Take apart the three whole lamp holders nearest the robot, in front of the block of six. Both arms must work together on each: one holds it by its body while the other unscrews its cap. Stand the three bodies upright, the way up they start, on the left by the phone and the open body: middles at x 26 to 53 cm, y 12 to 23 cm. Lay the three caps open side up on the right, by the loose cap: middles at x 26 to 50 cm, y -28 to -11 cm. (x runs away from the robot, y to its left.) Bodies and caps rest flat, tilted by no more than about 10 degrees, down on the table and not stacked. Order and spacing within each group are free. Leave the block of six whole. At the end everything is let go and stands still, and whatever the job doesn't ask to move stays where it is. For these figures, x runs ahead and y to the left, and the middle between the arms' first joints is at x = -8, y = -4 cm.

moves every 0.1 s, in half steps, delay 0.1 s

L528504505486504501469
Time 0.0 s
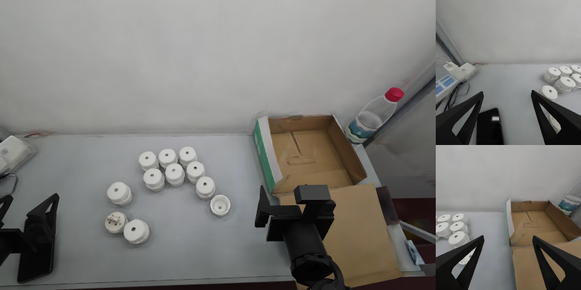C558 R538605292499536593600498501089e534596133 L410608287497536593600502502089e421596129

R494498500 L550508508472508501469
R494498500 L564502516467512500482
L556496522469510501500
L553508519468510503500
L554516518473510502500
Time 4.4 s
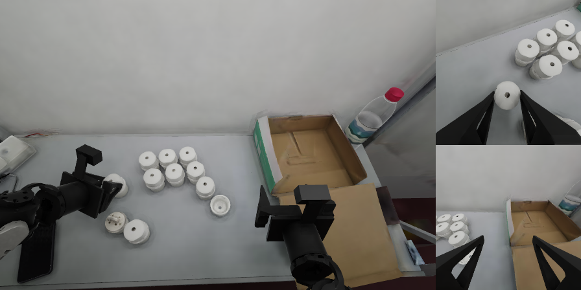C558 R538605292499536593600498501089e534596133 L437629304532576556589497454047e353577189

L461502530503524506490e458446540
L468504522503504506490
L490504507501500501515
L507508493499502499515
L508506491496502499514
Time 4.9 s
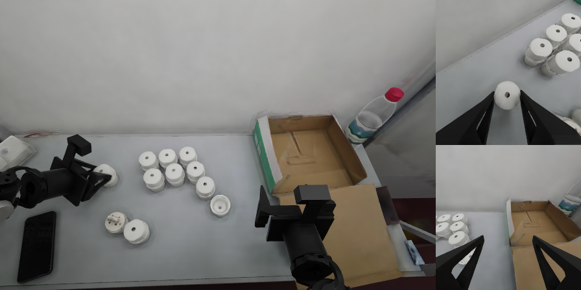C558 R538605292499536593600498501089e534596133 L430629308535576555584502445057e345568195

L504502496
L504500498
L506502497
L506500497
L503504497
L500508497
L498514493515500490500
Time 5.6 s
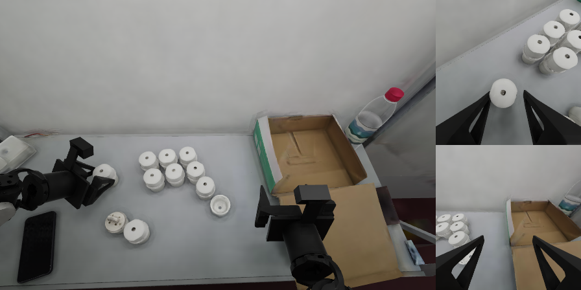C558 R538605292499536593600498501089e534596133 L431630308535577553583500445060e345568194

L497518492529500481500
L489536476530500479500
L481542474528498482500
L485534478528498482500
L489526482523500484500
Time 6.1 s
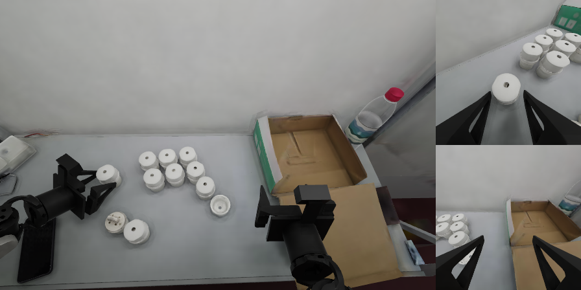C558 R538605292499536593600498501089e534596133 L431633306548550573583500445060e344569186

L491524486518500487500
L497518497508500494500
L507512504
L510504507
L507500510
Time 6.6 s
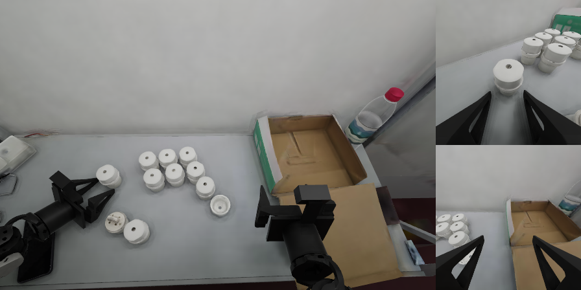C558 R538605292499536593600498501089e534596133 L430638305550542576584500445060e345571182

L505500510
L505500507
hold
hold
hold
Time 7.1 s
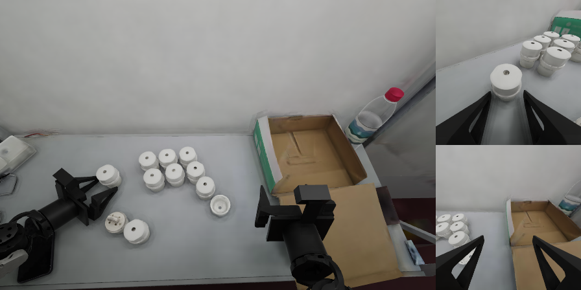C558 R538605292499536593600498501089e536596132 L431637306550541576583500445060e346572184

R501492496510492490474 L508506512
R503484491519484479474 L514510524
R504484487522480474486 L514506524
R505488486522482474500 L512500517
R502486489523482475500 L505500507500500500460
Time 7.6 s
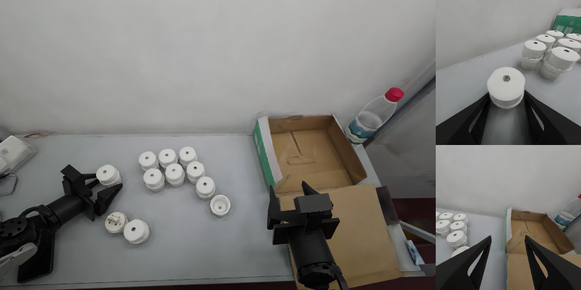C558 R539600291494521598598481510062e545593129 L434638310551541576583500445060e348574185

R501486490523480475500 L500502503500500500460
R502486489522480474500 L499500501500500500460
R502484489522482474500 L500500500500500500460
R502484489522482474500 L500498500500500500460
R504482490522482474500
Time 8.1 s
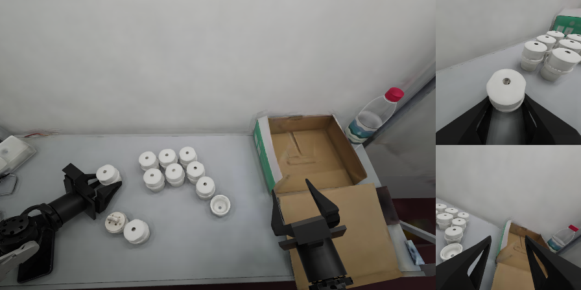C558 R537594288479503598588457520062e559589127 L433639310550541576583500445048e348574186

R508482491524482474500 L500482500
R505480491524482474500 L499464501
R505484491520484475500 L497444497
R504482493520486478500 L493424499
R504488496515490484500 L490440499
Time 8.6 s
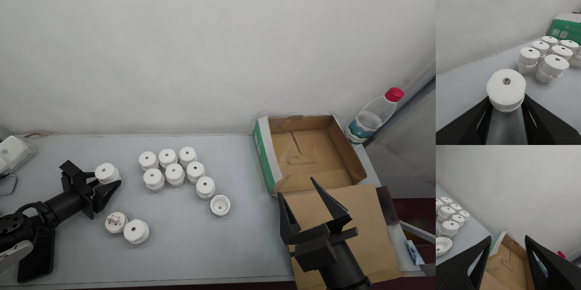C558 R538588286464489593573434520062e570585128 L434630309551542575583499444048e346571186

R504492496514490485500 L491446492493504493490
R503486494518488481500 L492436488483510487490e471468493
R506488497515490484500 L490442488484510488490e474470492
R506488497515490484500 L502442486490508488490
R501488496516488482500 L527452468484512485490
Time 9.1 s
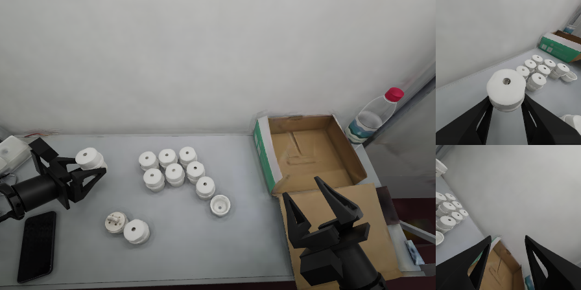C558 R538585284454483587561422517062e576583130 L432615309558544568579486441048e340565185

R503488497515490484500 L535454465484512485490
R504486498519488479500 L539456470487508488490
R501484496523484475500 L544460470488508489490
R493486496524484474500 L554462465488510489490
R484484496523484475500 L555458467490508488490
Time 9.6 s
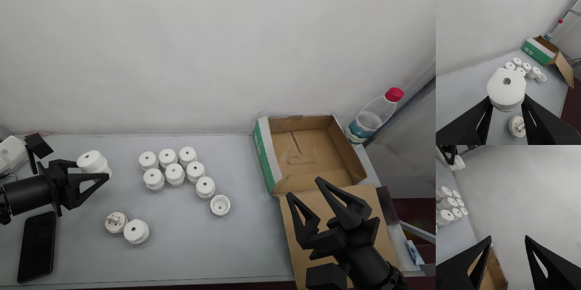C558 R538582283440479577542409507062e582582134 L443607299569546555571468437047e339563185

R460486496523482475500e531496529 L555460470490508488490
R445486495524484474500e534494534 L560462468488508486490
R432486494522484474500 L554466471490508488490e520526499
R430484496520484478500 L551468471491508489490e520526499
R448484498515490487500 L539478479493504490490
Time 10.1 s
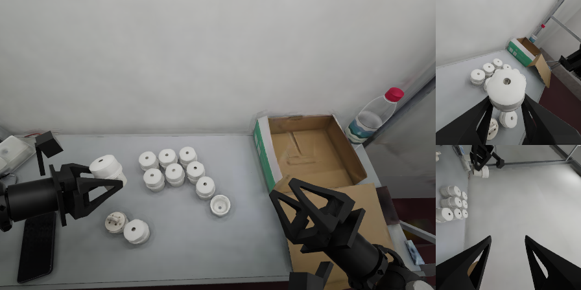C558 R524579281425481563519402493062e587582141 L456597293577543547563456436047e341566186

R446486499515490487500e525496532 L543482472485508489490
R435488494516488482500e530494539 L548476468481510485490
R439490495516488480500 L547472470485510484490
R442484501519490482500 L546468474487512482490
R435490500519488482500 L546470471482512481490
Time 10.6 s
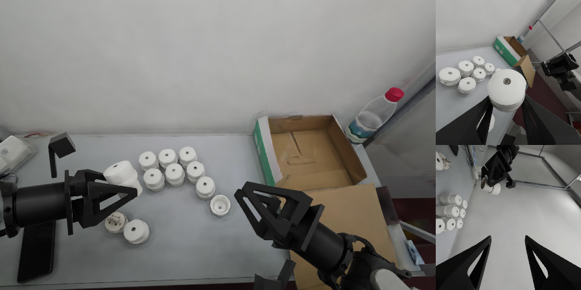C558 R509577280417485553505402480062e590583149 L467593284586540533551440439047e345570187

R442490498514488485500e513504542 L537476480485510486490
R448488498516488482500e519500547 L537476480482512484490
R449492499522486477500 L539474476479512481490
R466492504516492485500 L529480486487508485490
R472490504516490485500 L525490488485510484490
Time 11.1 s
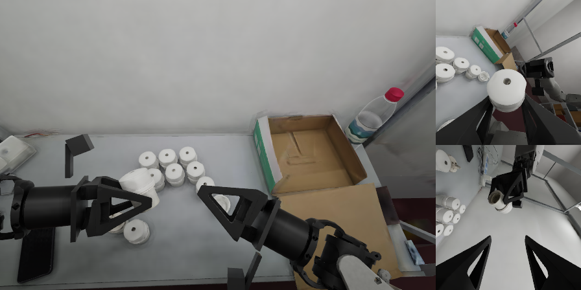C558 R495576280410492543493406466062e592584158 L476587278593530519535424445047e349574190

R469498498519486479500 L526490483479512481490e507502522
R479498499513490483500 L519492491485508486490e499494524
R486492506515490484500e528486543 L506492503
R482500502516488480500e532482548 L496490510
R486500503515490481500 L499494504
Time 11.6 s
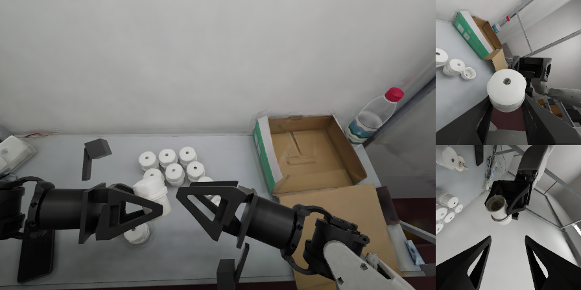C558 R488577278405502532482414453062e596583167 L480587275597523510525416452047e350574193

R490496507514492485500 Le485482513
R487502505515490484500 Le482478516
R486502503516488482500e524482547 L493496505
R494498503510492490500e524480536 L492492509
R499502507512490484500 L497494503
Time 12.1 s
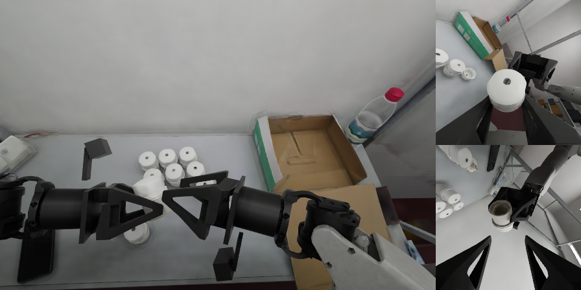C558 R485577279404511525476423441062e600580177 L480587275597523510525416452047e349572195

R495508509518488478500 L499496501
R495502509513490483500 L497498503e490486510
R502496507505496494500e516484523 L497498503e490486510
Re513488509 L495494506
R503504500 L496494504
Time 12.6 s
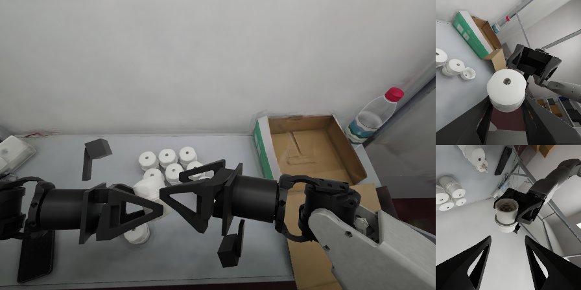C558 R485578280404519521471431433062e603578184 L480587275597523510525416452047e348571196

L497496503
L499498501
L499498501
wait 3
R478504507497504500500
R455508516496506502500
R445506515
R450502513e470522529
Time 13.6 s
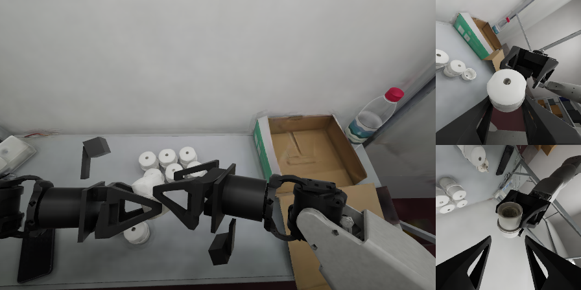C558 R478579282404518523471429436062e600580186 L480587276597523510525416452047e347570197

R476500511e492504526
R488500510 Le492488509
R485504505 Le493488510
R489504506499500499460 L499496501
R493500502500500500460 L499496501
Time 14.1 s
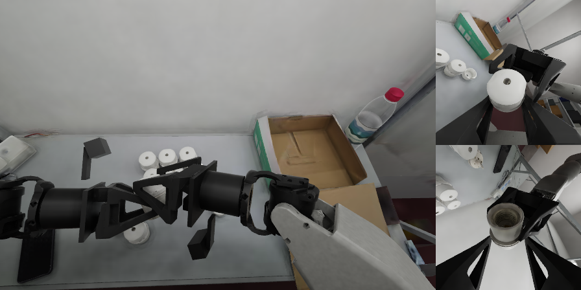C558 R473580284405519524470429436048e597582190 L480587276597523510525416452047e346569198

R497500500500500500460e509492508
R496502499500500500460e510490510
R499500499500500500460
R500498500500500500460
R500500497495492512490 L501500499505508488490
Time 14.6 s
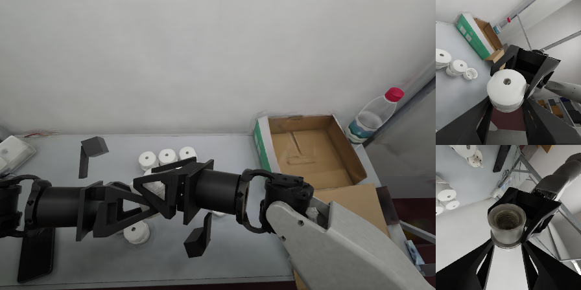C558 R473580285405518524471429436046e596582192 L479587276597524511526416452047e346569198

R500500497488484522490 L501498499512516478490
R500504500485480527490 L503498500513520471490
R500508503485482525490 L503500503513518471490
R499506507485482525490e490502529 L503500506512518473490
R499504504487482526490e490502532 L502500504512518473490
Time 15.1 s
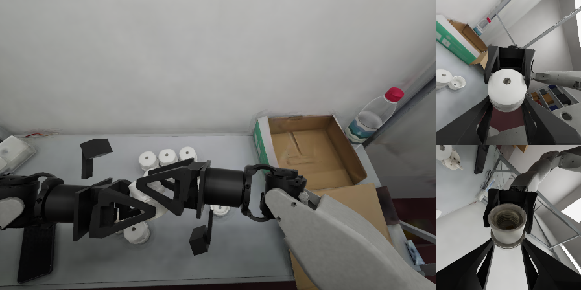C558 R473579284400496506499418442046e594583195 L479586274600500494497420440047e350572200

R500502508488482525490 L503500506513516474490
R499500507488482525490 L503502506513516474490
R496502507487482526490 L502504504512518473490
R496502510487482526490 L503502503512520473490
R496500513489486520490e487496540 L506504500509516478490
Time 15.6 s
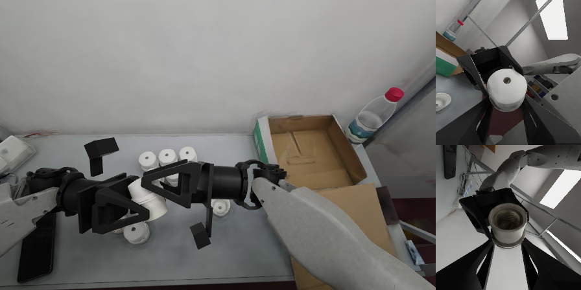C558 R473579284405471490530416454046e590585202 L479585274594476476466432435047e357576206

R495496514492490514490e496490540 L507506498509510484490
R496492516499494504490 L508510497504504493490
R495490514 L512510490
R493492510 L508510488
R493492510e506488520 L505512488
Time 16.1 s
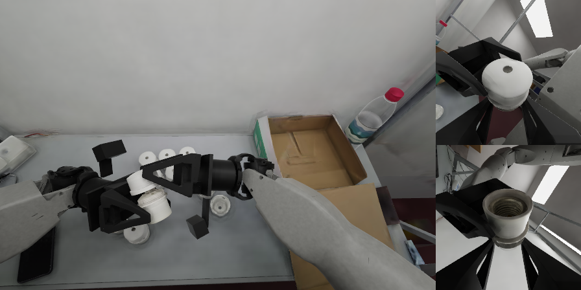C558 R472578287407465487538417459046e588584208 L480586273591471470458437434047e362579209

R493494510e509486522 L505512488
R496492513 L504512487
R505494513 L504510490
R503500506 L503506494
L503506497
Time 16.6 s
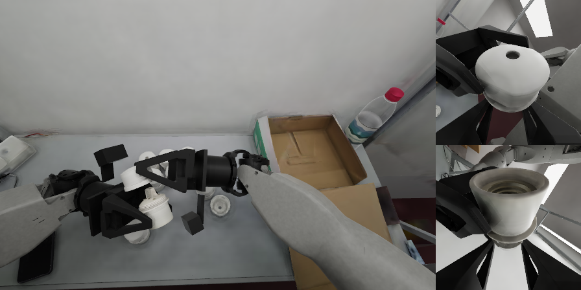C558 R470577287408464486538417460046e588583210 L481587271591471470458437434047e360579207

L501506496
L500506497
L501506499
L500506497
L501506496
L501506499
L500506497
L500506497
L501506499
L500506497
L501506496
L501506499
L500506497
L500506497
L501506499
L500506497
L500506497
L500506497
L500506497
L501506499
L501506499
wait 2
R519492521486508503490 L482518499503486511490
R537486542472518507490 L462532500506474520490
R541492530466520510490 L448534503508472524490
R530504506465516508490 L447534522508470527490
R518510489465516508490e522502447 L463524542509468525490
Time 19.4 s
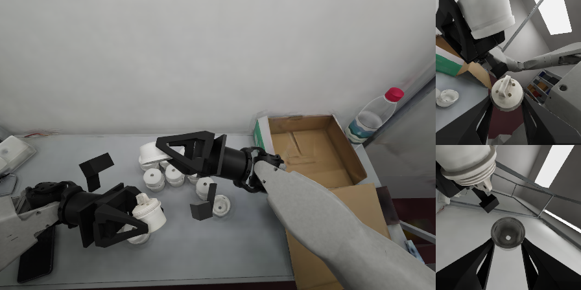C558 R478573297409459508538412473046e591583204 L475595274599488489484436425047e354576201

R512512484465518508490 L474512552509472522490
R516508485466518510490 L488510557509472522490
R518508484468518511490 L494512560509470522490e503504491
R524510486468518511490 L478510553509472522490e495500485
R528512485467518513490 L461514545508472521490
